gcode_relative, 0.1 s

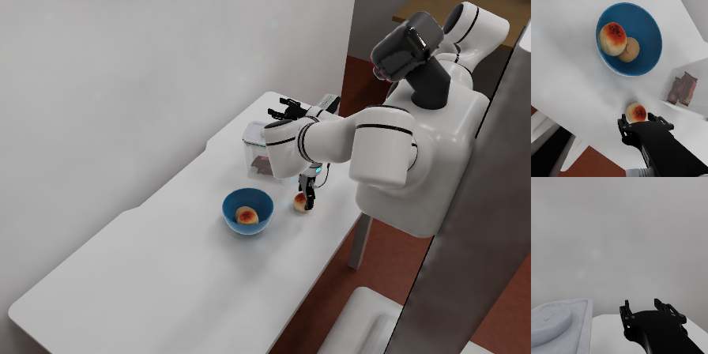R 505 -290 155, 100 -1 -3, -1 -100 6, 62. L 264 -67 58, 13 -14 -98, 71 -68 19, 61. Camera -136 744 1006, 40 -60 -70, -83 -56 0

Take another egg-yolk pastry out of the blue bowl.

T2 G91 G1 X1.6 Y4.4 Z8.4 A0.2 B0.0 C-3.3 S62.0
